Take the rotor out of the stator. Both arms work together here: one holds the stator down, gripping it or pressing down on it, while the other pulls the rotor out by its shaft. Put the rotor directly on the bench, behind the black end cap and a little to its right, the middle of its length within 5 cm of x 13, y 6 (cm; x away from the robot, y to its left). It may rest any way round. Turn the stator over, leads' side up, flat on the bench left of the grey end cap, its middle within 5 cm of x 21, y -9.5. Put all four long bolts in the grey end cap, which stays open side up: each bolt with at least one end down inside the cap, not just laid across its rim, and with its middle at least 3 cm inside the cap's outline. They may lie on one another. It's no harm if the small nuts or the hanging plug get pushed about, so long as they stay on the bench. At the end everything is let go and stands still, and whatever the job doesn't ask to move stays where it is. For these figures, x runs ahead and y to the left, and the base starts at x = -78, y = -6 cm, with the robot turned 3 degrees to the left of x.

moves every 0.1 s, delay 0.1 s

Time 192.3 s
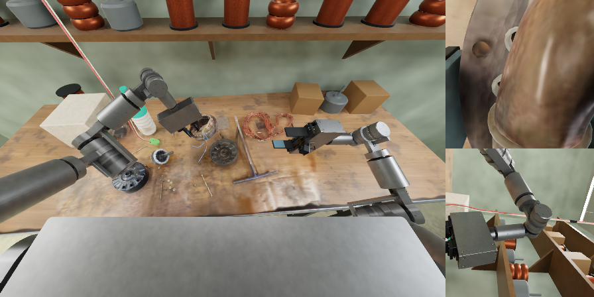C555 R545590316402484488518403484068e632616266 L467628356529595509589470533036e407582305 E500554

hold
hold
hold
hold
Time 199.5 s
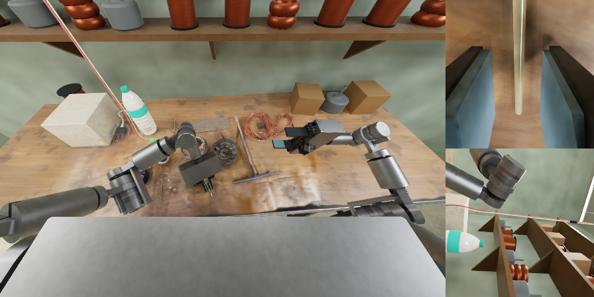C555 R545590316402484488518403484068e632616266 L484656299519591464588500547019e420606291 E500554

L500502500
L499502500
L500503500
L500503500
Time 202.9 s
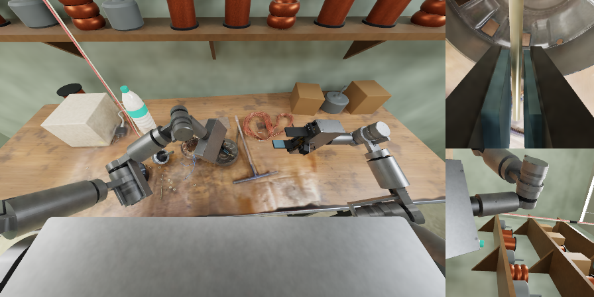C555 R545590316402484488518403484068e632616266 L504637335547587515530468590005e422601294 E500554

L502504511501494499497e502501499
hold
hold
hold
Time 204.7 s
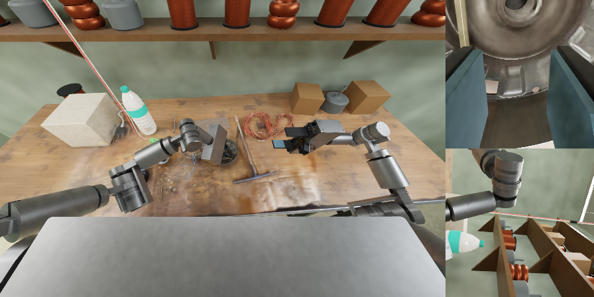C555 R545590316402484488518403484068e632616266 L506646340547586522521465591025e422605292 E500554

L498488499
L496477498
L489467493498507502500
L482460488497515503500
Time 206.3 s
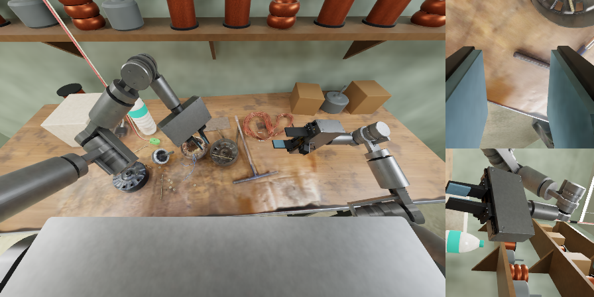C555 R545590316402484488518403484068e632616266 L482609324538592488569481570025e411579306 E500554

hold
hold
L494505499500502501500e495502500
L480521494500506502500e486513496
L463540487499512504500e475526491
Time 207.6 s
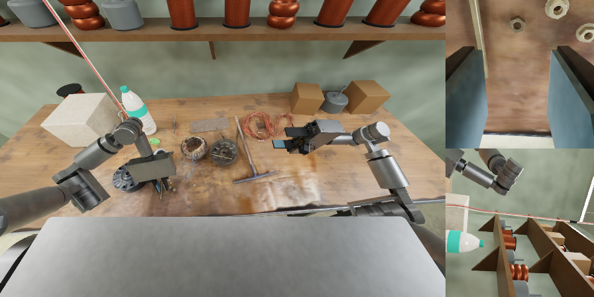C555 R545590316402484488518403484068e632616266 L435651296508592461598499520025e382605289 E500554

L499501498
hold
hold
hold
L497505498500500499493
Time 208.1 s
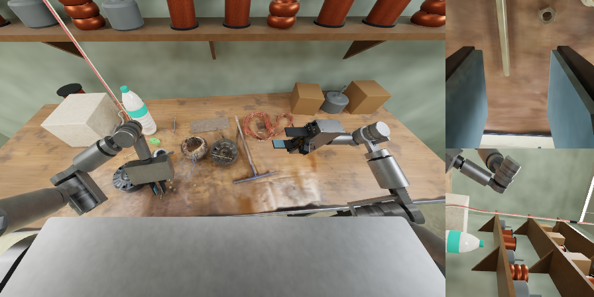C555 R545590316402484488518403484068e632616266 L434652294507592460598500517025e381606287 E500554

L495511496500499499493
L495510496
L498507498
L500507499e505508495
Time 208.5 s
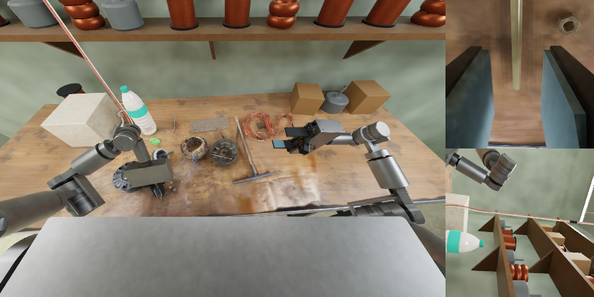C555 R545590316402484488518403484068e632616266 L432655293508591460598499519019e379607285 E500554

L500505500e506508495
L501503499
L500501499499500500482
L500500500499500500482
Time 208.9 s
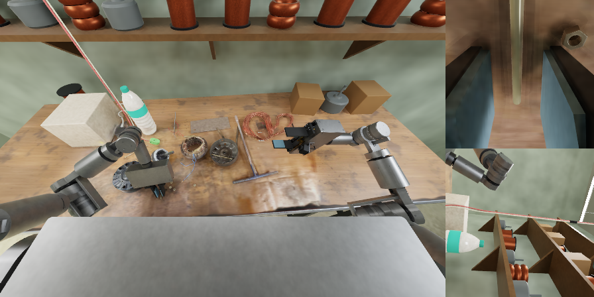C555 R545590316402484488518403484068e632616266 L432657293508591460598499519012e380609284 E500554

hold
hold
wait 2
L500487500
L500474500
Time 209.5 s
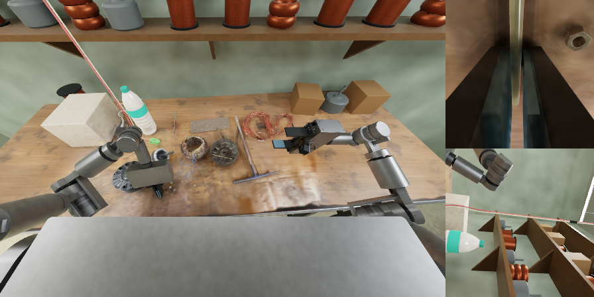C555 R545590316402484488518403484068e632616266 L432656293508591459598500519004e380608285 E500554

L500459501
L500449501
L501446503
L501446503
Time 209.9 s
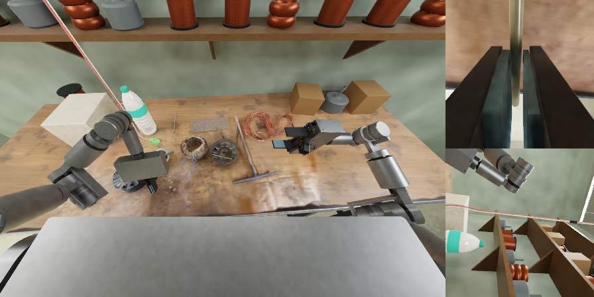C555 R545590316402484488518403484068e632616266 L432638292508591459598500519004e381602290 E500554

L501470502
L501493502
hold
hold
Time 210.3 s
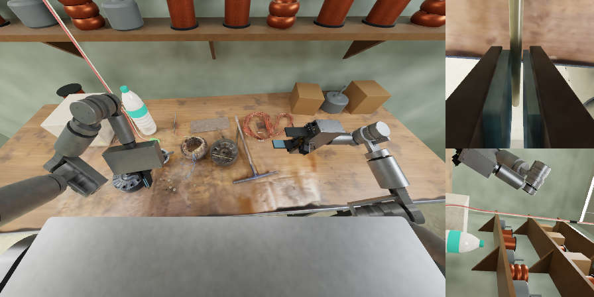C555 R545590316402484488518403484068e632616266 L432627293509591460598499518004e382595295 E500554

L506501502500499499497e503500501
L523503508500494497497e510500503
L545506517499489494497e519500506
L563508526499485492497e529500508
L574509533500482492498e535498509
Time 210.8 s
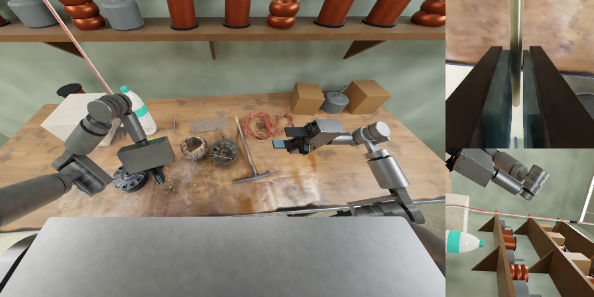C555 R545590316402484488518403484068e632616266 L446629299520590461595493531004e388595297 E500554

L580511539502481491498e539496509
L581512543504481492498e542495507
L576512544505482493498e543493505
L569510543506484494498e541492503
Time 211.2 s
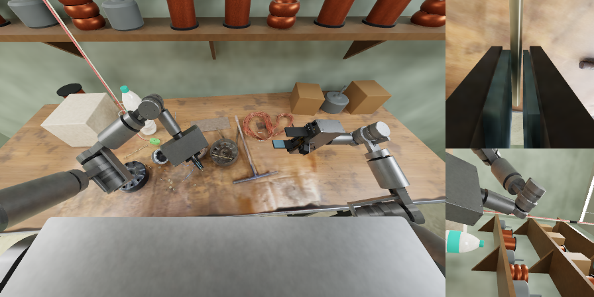C555 R545590316402484488518403484068e632616266 L481635317541587474580480556004e405594300 E500554

L558509540507486495498e537491502
L547506533508489496498e530492500
L533504524506493498498e523493500
L518503513503496499498e514495500
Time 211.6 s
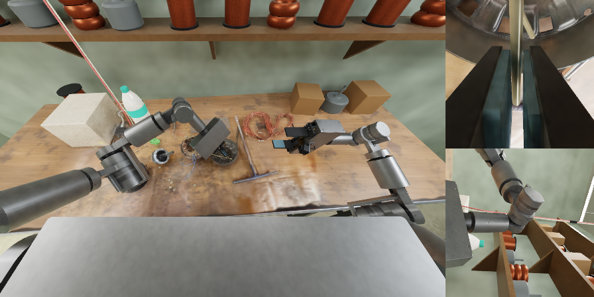C555 R545590316402484488518403484068e632616266 L504638333551586492566468568004e419591301 E500554

L506500504e504498500
hold
hold
hold
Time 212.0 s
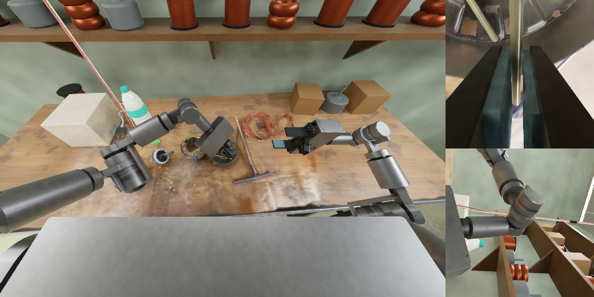C555 R545590316402484488518403484068e632616266 L508638336552585495564465569004e422590301 E500554

hold
L501506500
L501512499
L500514499
L500508499
L500508500
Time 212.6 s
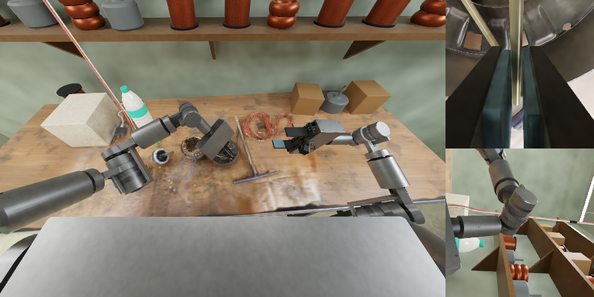C555 R545590316402484488518403484068e632616266 L508643336551586495564466569004e422591300 E500554

L500512500
L500507499
L500502500500501500522
L500500500500501500522
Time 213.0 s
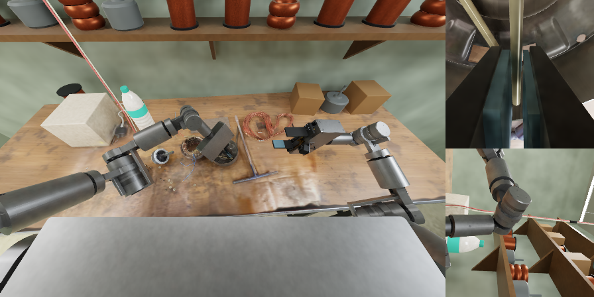C555 R545590316402484488518403484068e632616266 L508646336551586495564466569009e423593299 E500554

L500500500500500500511
hold
hold
hold
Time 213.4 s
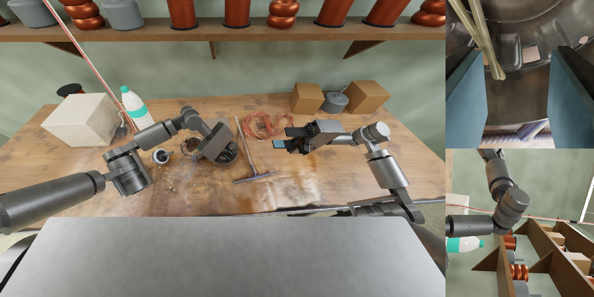C555 R545590316402484488518403484068e632616266 L508646336551586495564466569025e423592299 E500554

L500491500
L499484499
L497476497
L495470494
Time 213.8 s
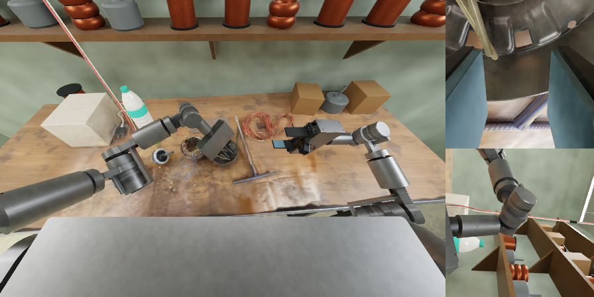C555 R545590316402484488518403484068e632616266 L508641335551586495564466568025e422591300 E500554

L493469490
L490471487
L494485493e495503499
L499497499e501504498
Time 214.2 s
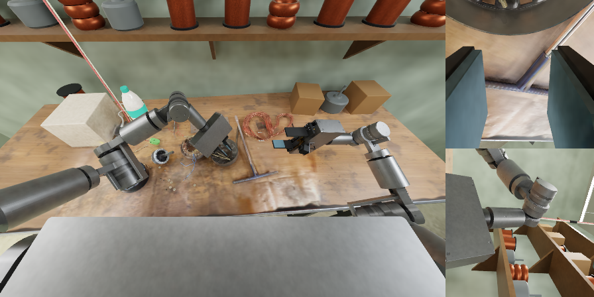C555 R545590316402484488518403484068e632616266 L504629331551586495564466569025e418589302 E500554

hold
hold
hold
L495500497500499499500
L491500493499497498500
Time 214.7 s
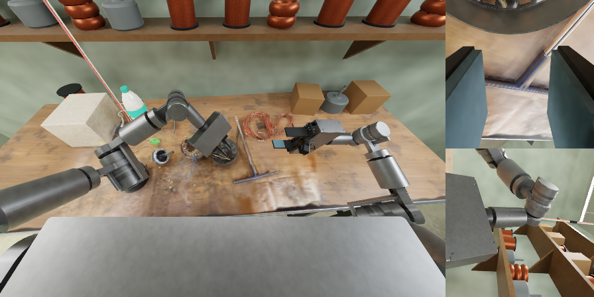C555 R545590316402484488518403484068e632616266 L504629330552585495564465569025e418590301 E500554

L489501491499497498500
L491500493499498498500
L491500494498499497500
L489501493498499496500
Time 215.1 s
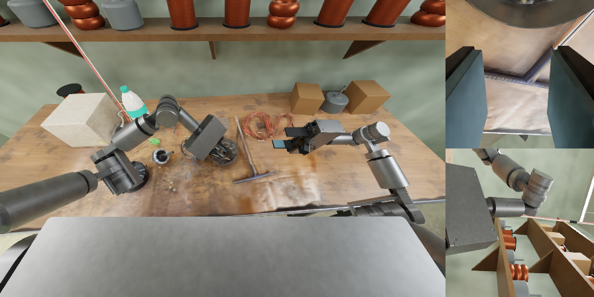C555 R545590316402484488518403484068e632616266 L500629327555584496560464571025e412595299 E500554

L488501493498499496500
L489501493498499496500
L489500493498499496500e490515490
L488500493498499496500e490515489
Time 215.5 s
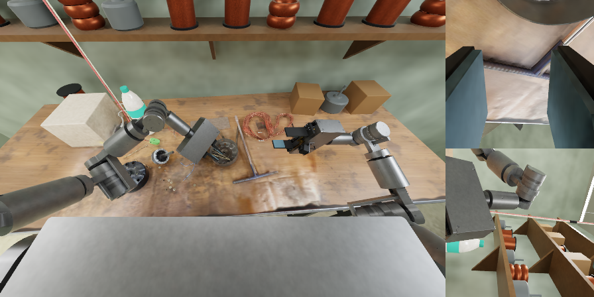C555 R545590316402484488518403484068e632616266 L495629324560580494557462573025e406600297 E500554

L489501493498499496500
L490501494499499497500
L490500494499499497500
L489500494498499496500
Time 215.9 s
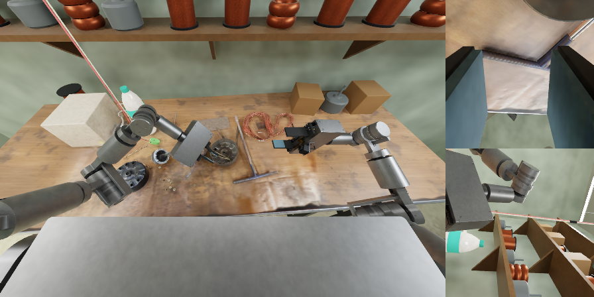C555 R545590316402484488518403484068e632616266 L490629321564576493554461575025e401605293 E500554

L488500494498499496500
L487500494498499496500
L487500494498499496500
L488500494498499497500
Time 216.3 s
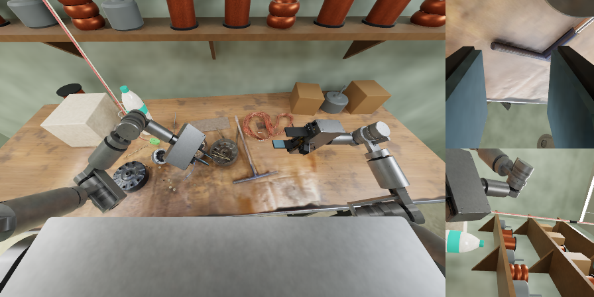C555 R545590316402484488518403484068e632616266 L485629318569572492550460577025e394609289 E500554

L488500494498500497500
L488500495498500496500
L488500496498499497500
L488500495498499497500
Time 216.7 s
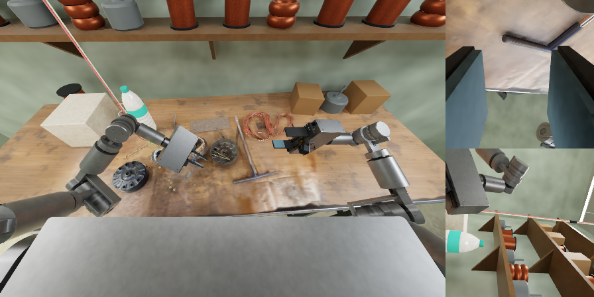C555 R545590316402484488518403484068e632616266 L480628316573568490548460578025e389611285 E500554

L488500496499499496500
L487501496499499497500
L487501495498500497500
L487500495498500497500
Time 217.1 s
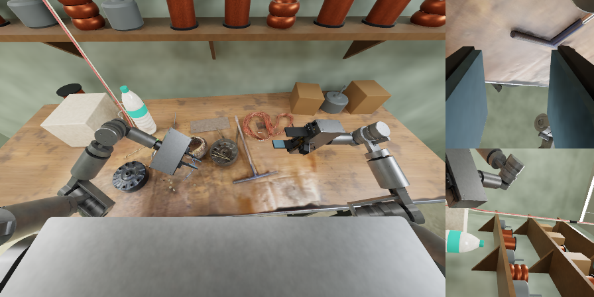C555 R545590316402484488518403484068e632616266 L475628314576564490545459580025e383613280 E500554

L487500496498499497500
L488500496498499497500
L488500497499499497495e485499492
L487500497499500497495e484498492
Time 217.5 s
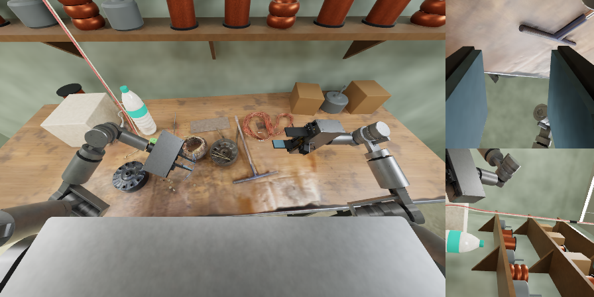C555 R545590316402484488518403484068e632616266 L469628312580559489542459581024e378614276 E500554

L485501497498500498500
L486500497498499498500
L487500497498499498500
L487500497498499497500
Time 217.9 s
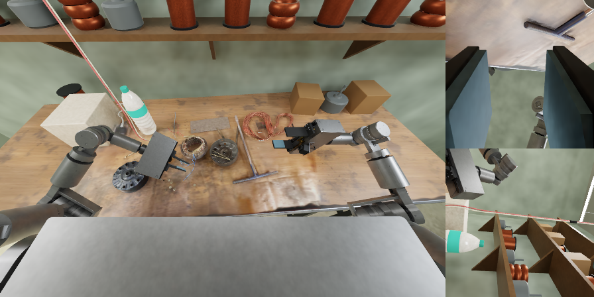C555 R545590316402484488518403484068e632616266 L464628311582556488540459582021e372614273 E500554

L487500497
L488501498499500498500
L488500499499500498500
L486500499498499498500
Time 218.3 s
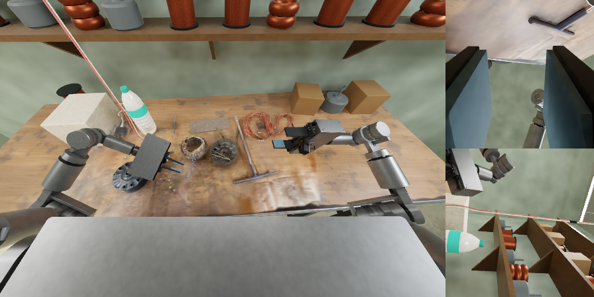C555 R545590316402484488518403484068e632616266 L458628310584552487538459583021e368614269 E500554

L486500499
L486501499499499499500
L487500499499499498500
L487500499498500498500
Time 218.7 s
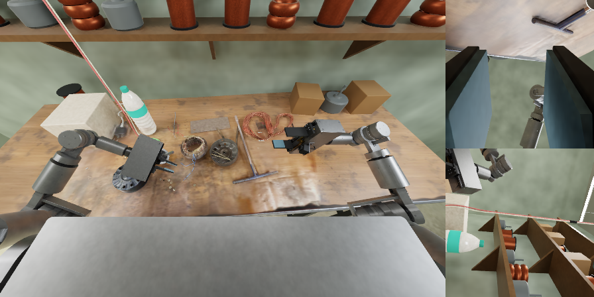C555 R545590316402484488518403484068e632616266 L452628309586550487536460585021e364614266 E500554

L486501499
L487500499499499499500
L488500500
L486501500499500499500
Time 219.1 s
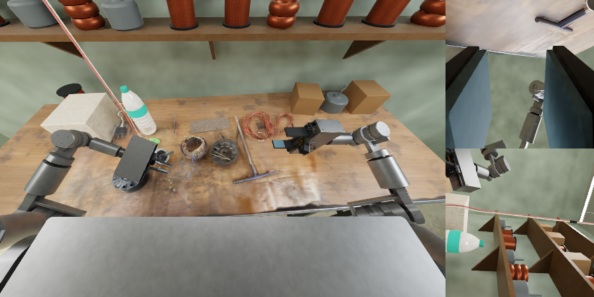C555 R545590316402484488518403484068e632616266 L447628309587548487534461585021e361613263 E500554

L486500501498500499500
L486500501
L487500501499499499500
L486500501
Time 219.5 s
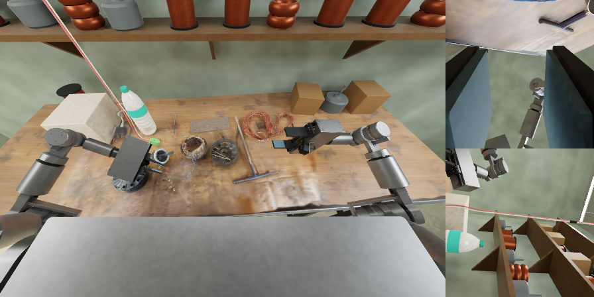C555 R545590316402484488518403484068e632616266 L441628309587546486534463586021e358611262 E500554

L486500501499499499500e491493497
L488500501
L487501502499500500500
L487500503
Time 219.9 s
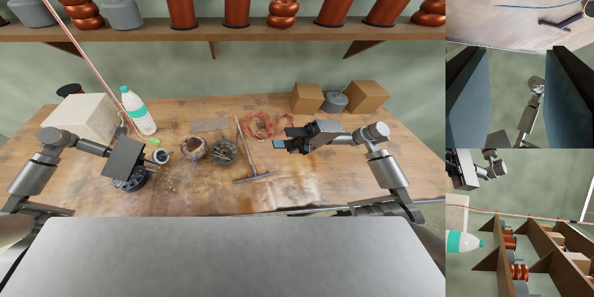C555 R545590316402484488518403484068e632616266 L435628309588545486533464587021e355609260 E500554

L487500503499499501500
L487500503
L487500503499500500500
L487500503498500500500
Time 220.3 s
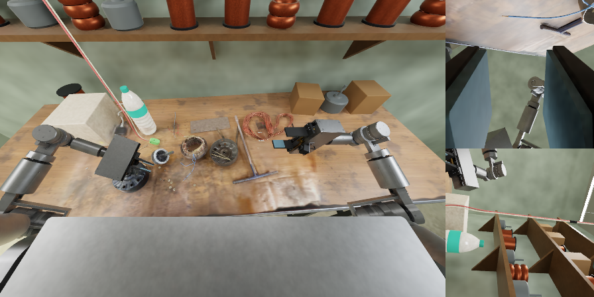C555 R545590316402484488518403484068e632616266 L429628310588545486532465588021e353607260 E500554

L486500504
L488500503
L488499504499499501500
L488500505499499502500
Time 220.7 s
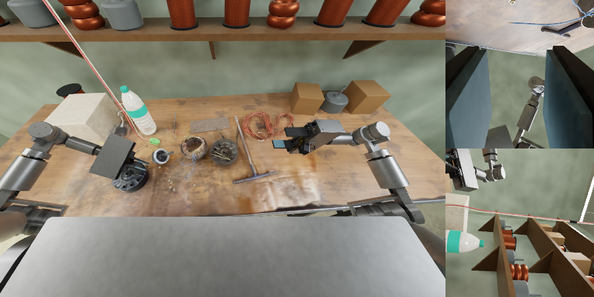C555 R545590316402484488518403484068e632616266 L423628311588545485532467589021e352605261 E500554

L487500506
L487500506499500502500
L487500506
L488500506500500502500
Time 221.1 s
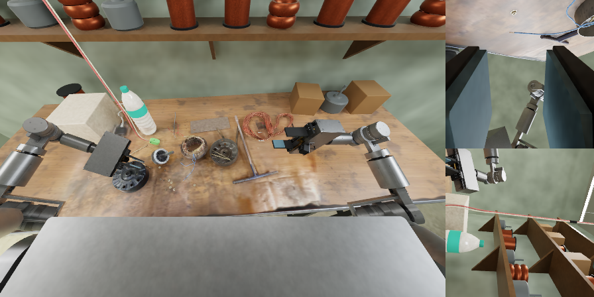C555 R545590316402484488518403484068e632616266 L418628314587547485532469589021e350602263 E500554

L488500506
L488500505499500501500
L489501506499499502500
L489501507500499503500
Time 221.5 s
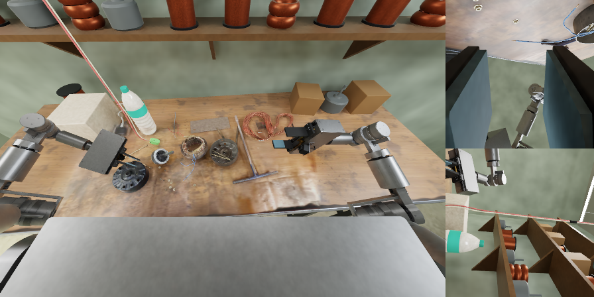C555 R545590316402484488518403484068e632616266 L413629316586549485533471590021e350599265 E500554

L488501507499500504500
L488501508499500503500
L489500508500500503500
L489501508500500503500
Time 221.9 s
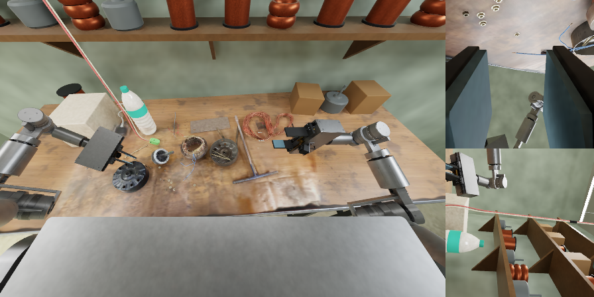C555 R545590316402484488518403484068e632616266 L408629319583553484534474590021e349596269 E500554

L489501508499500503500
L490500507
L490501508500500503500
L490503509500500505500
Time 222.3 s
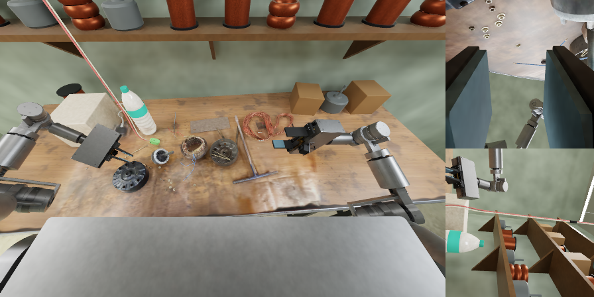C555 R545590316402484488518403484068e632616266 L402630322581557484535476590021e350593272 E500554

L491503510500500505500
L491502510499500504500
L491502509499500504500
L491503509500500505500
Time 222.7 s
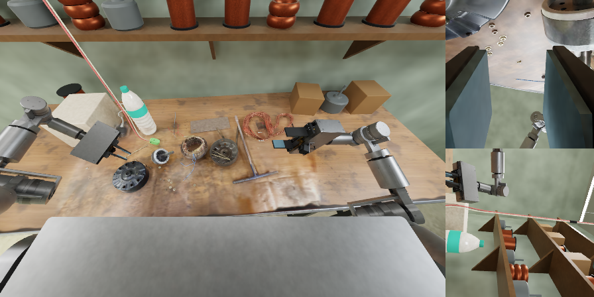C555 R545590316402484488518403484068e632616266 L398632326576562483537480591021e351589277 E500554

L491503510500500504500
L492502508499500503500
L494503508499501504500
L494506509500501505500
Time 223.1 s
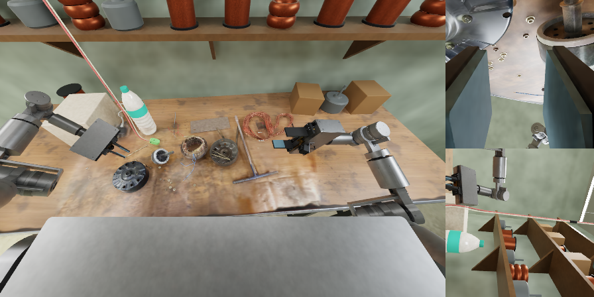C555 R545590316402484488518403484068e632616266 L394633330572567482538483591021e353585281 E500554

L493507509500500506500
L493507509499500506500
L494506509499501505500
L495505508499501504500
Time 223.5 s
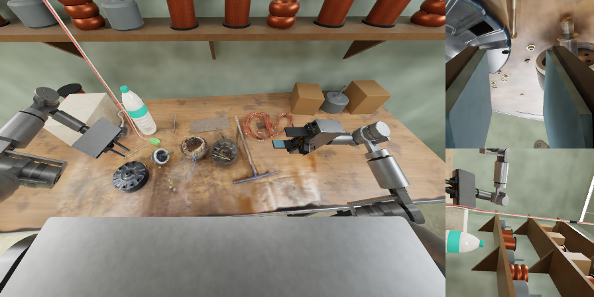C555 R545590316402484488518403484068e632616266 L391637333566573480540488591021e356582286 E500554

L496504507499500504500
L498506505499500504500
L499507503499501503500
L499507502499500502500
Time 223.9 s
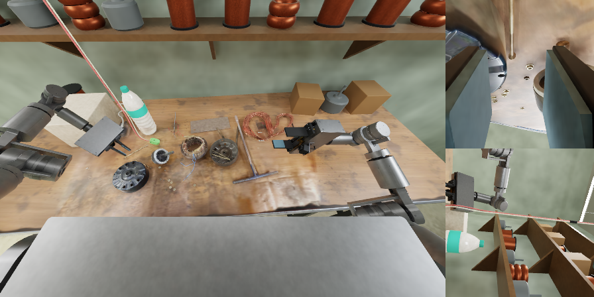C555 R545590316402484488518403484068e632616266 L390640336561576479542492591021e360578291 E500554

L499506502500500503500
L499505502
L500505502499500502500
L500504502
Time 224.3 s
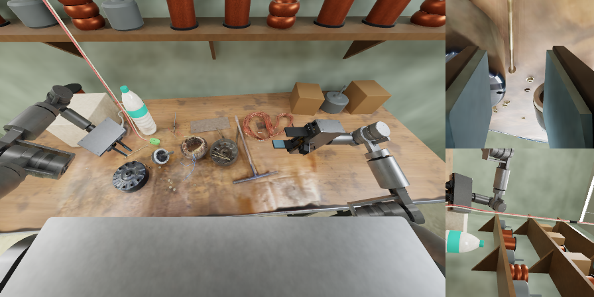C555 R545590316402484488518403484068e632616266 L389642337558578478542494590021e362578293 E500554

L500504501499501502500
L499504501
L500502502
L500502501500500501500
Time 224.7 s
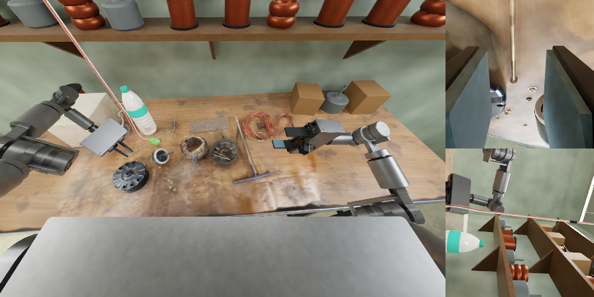C555 R545590316402484488518403484068e632616266 L389644337556579477543496590021e365576295 E500554

L500503501e501502500
L500502501500500501500
L500502501500500502500
L499503501
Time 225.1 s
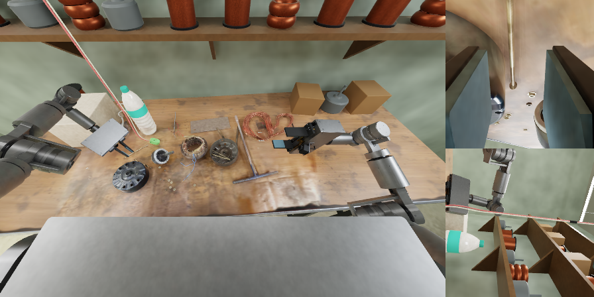C555 R545590316402484488518403484068e632616266 L389645338555580477543497590021e366576296 E500554

L499503500
L500502501499500501500
L500502501e507495505
L501501501
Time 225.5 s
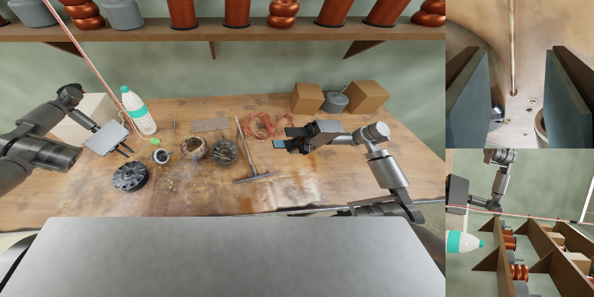C555 R545590316402484488518403484068e632616266 L388647338554581476543499590021e368575297 E500554

L500502501500500501500
L500502501
L500502501500500501500
hold
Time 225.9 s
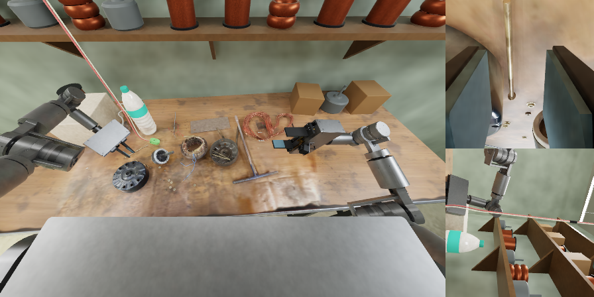C555 R545590316402484488518403484068e632616266 L389648338553581476543499590021e369575298 E500554

Le504496503
Le503496503
Le504497503
Le504497503
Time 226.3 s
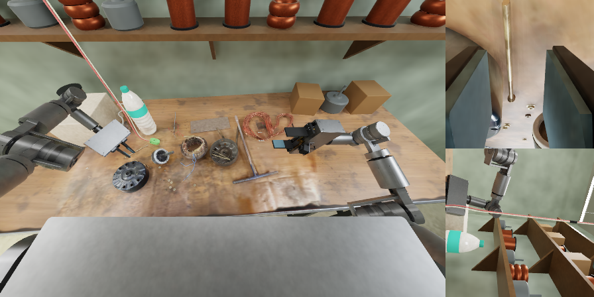C555 R545590316402484488518403484068e632616266 L389648338552582476543499590021e369574298 E500554

Le504497503
Le504498503
Le504498503
L502503498500500501492
